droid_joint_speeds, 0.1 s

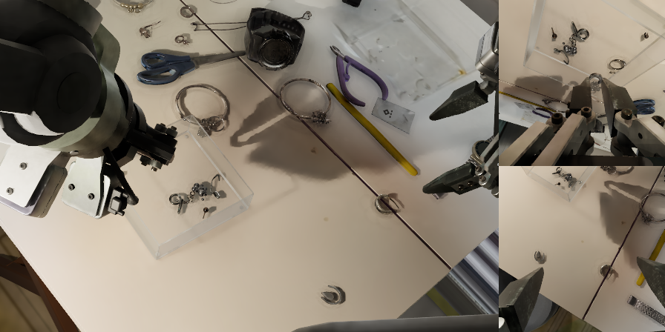R joints -89 -31 51 127 83 -33 -23, 359 -135 158, 16 44 -88, 94 -34 0, 88. L joints 114 43 -58 -125 60 -15 12, 413 110 69, 33 -42 -85, 57 80 -17, 13. Camera -2 199 699, 52 -23 -82, -12 -97 20

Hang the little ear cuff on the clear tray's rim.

[0.00, 0.00, 0.00, 0.00, 0.00, 0.00, 0.00, 0.00, 0.31, -0.17, -0.03, 0.29, 0.18, 0.35, -0.47, 0.93]
